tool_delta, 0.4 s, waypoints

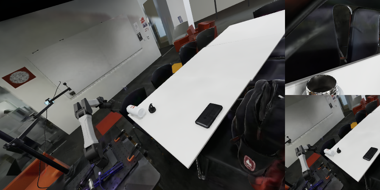R -526 484 891, 50 69 53, 52 -72 45, 74. Camera 618, -24 45 86, 88 47 0

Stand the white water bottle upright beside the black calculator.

R495478510500491494499
